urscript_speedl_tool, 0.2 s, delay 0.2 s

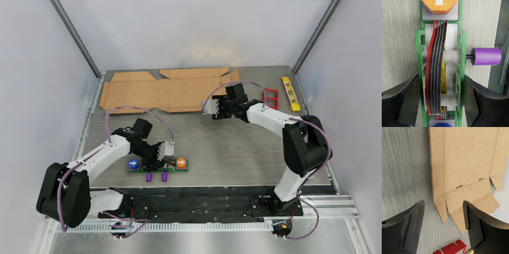R 132 759 553, -44 71 55, -4 -63 78, 53. L -151 809 286, 53 84 -7, 1 -9 -100, 54. Camera 853, -1 87 50, 100 2 0

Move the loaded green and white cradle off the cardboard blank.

speedl(in_tool([0.000, 0.000, 0.000, 0.00, 0.00, 0.00]), a=5) # right
rq_move(111) # right
speedl(in_tool([-0.015, 0.001, 0.021, -0.02, -0.02, 0.02]), a=5) # left
rq_move(220) # left
